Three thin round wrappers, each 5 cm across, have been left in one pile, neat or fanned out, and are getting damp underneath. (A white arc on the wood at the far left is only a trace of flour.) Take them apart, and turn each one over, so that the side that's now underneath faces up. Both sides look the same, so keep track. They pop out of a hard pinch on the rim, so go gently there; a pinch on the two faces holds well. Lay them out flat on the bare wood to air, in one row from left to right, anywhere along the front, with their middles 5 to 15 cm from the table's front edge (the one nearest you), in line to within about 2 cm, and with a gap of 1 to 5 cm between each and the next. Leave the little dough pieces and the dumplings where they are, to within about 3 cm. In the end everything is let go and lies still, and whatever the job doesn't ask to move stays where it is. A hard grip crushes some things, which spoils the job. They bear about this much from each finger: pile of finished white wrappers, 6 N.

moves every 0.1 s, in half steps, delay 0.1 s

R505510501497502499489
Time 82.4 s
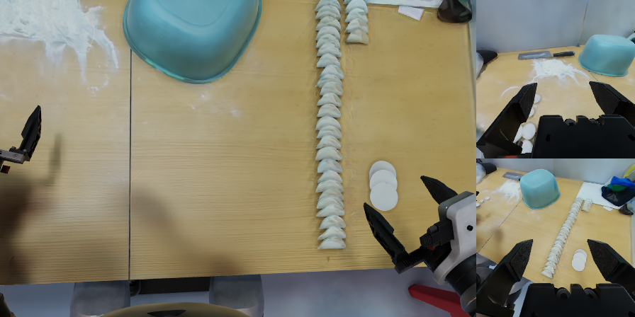C579 R566631259465558574592505540083e568623191 L443653287522530593598496479083e452647203

R512522500494506497489
R516530500491508496494
R518532499491508496500
R519532500491508496500
R518532499489510497500
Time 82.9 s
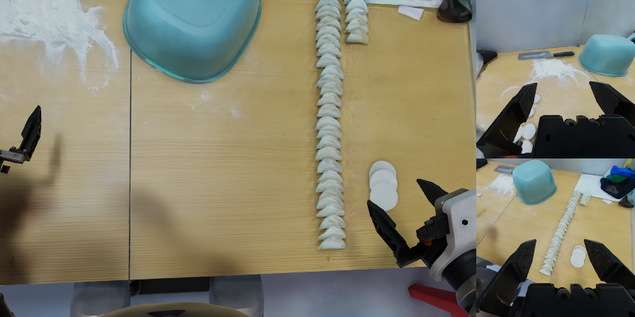C579 R569636259469562572593505536073e568624190 L443653287522530593598496479083e452647203

R518534499489510497500
R512526497492506498500
R513526499492506498500
R515526498492506495500
R518530499491508496500
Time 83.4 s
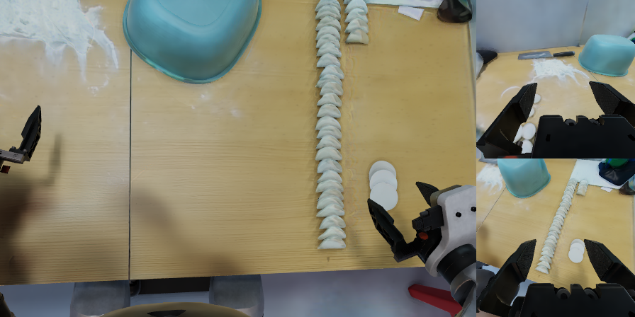C579 R572642259474567570595506530073e568624190 L443653287522530593598496479083e452647203

R518530499491508496500
R518532499491510496500
R517530501491508496500
R517530501491508496500
R513522502494506497500
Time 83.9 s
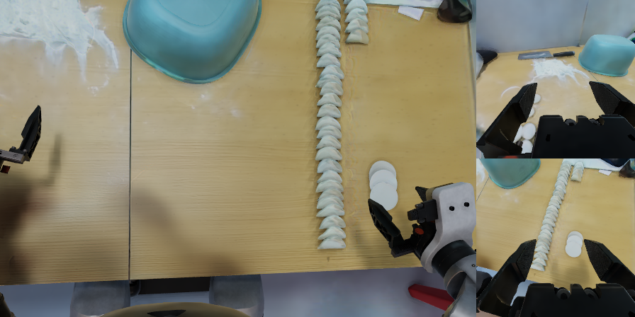C579 R576650258480573566597506522073e568625191 L443653287522530593598496479083e452647203

R513522502492506495500
R514524501492506495500
R516528500491508496500
R519530500491508496500
R517528501492508495500
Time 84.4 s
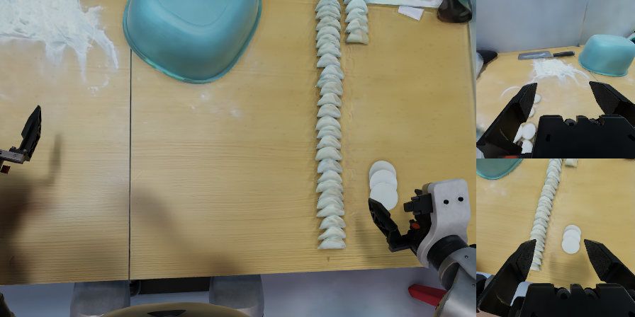C579 R579656258485577562598506516073e568625192 L443653287522530593598496479083e452647203

R519528500491508496500
R517526501492506495500
R514522501494506497500
R513518502495504496500
R511516503495504496500
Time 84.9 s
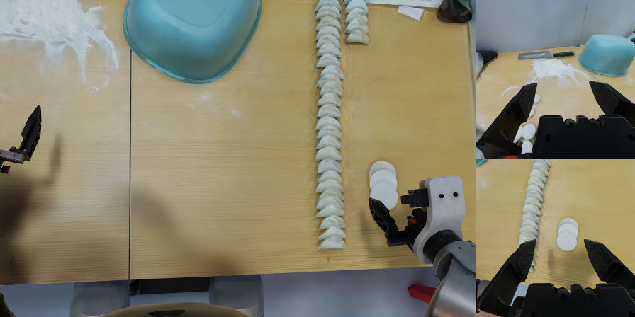C579 R582662258490581558599505511073e568626194 L443653287522530593598496479083e452647203

R511516503495504496500
R511514503495504496500
R513514502495504496500
R510512501495504496500
R510510501
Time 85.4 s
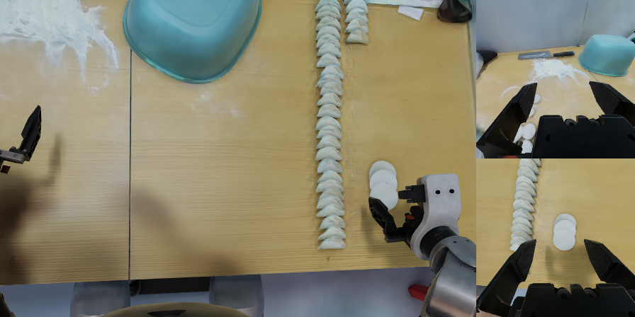C579 R584666258493583555600504507073e568627195 L443653287522530593598496479083e452647203

R508508502498502497500
R508506502498502497500
R508504505
R506506503498502497500
R508506505
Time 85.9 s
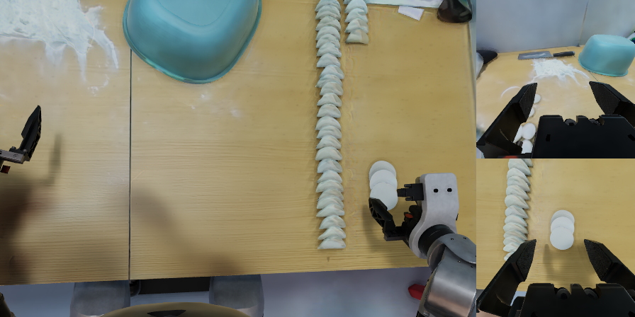C579 R585668258494585553600503505073e568628196 L443653287522530593598496479083e452647203

R508504505498502497500
R508504502
R506504503498502497500
R506506503
R508504505498502497500
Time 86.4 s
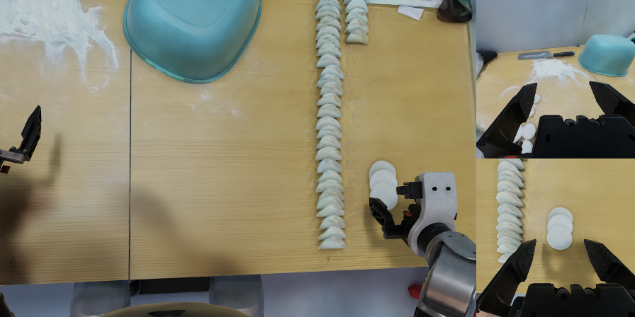C579 R587671258496586551600502503073e568628197 L443653287522530593598496479083e452647203

R508506502
R505502504
R504498502
R500496504
R500494504
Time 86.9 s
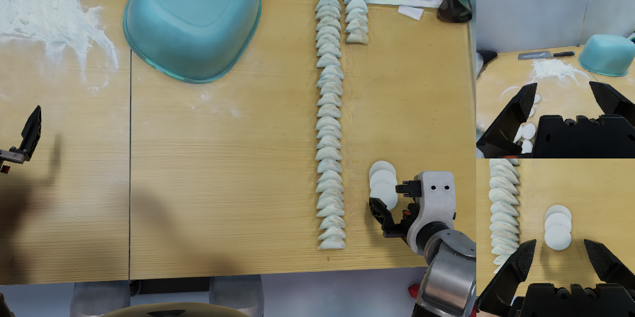C579 R587672258497587550600502502073e568628198 L443653287522530593598496479083e452647203

R500494504
R500494504
R502496503
R502496503
R502496503
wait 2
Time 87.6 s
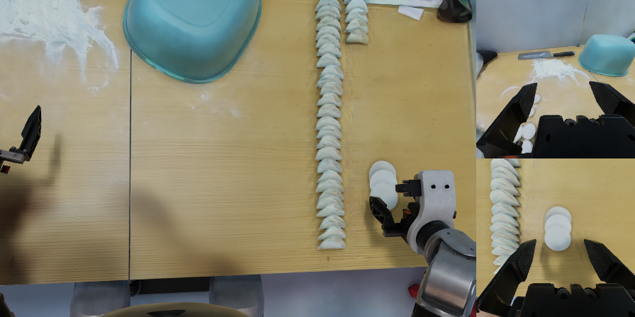C579 R587671258498586550600501502073e568629198 L443653287522530593598496479083e452647203

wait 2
R500504500
R500508500
R500512500
R497514499
R496516500
R496516500
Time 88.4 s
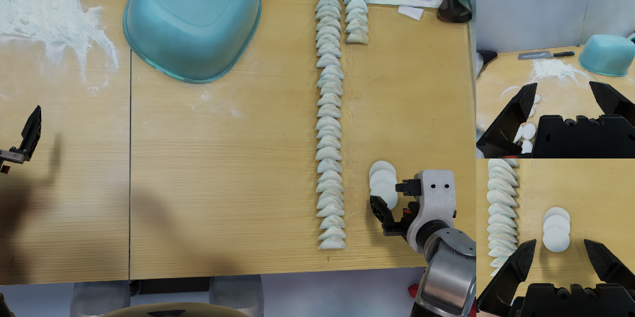C579 R588672259498586551600501502073e568629198 L443653287522530593598496479083e452647203

R497516499
R496514498
R496514498
R495516499
R495516499
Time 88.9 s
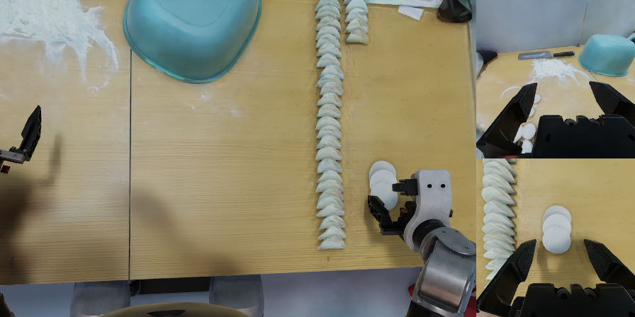C579 R588674259498586551600501502073e567630198 L443653287522530593598496479083e452647203

R496516498
R496514498
R497512499
R496510500
R496510498
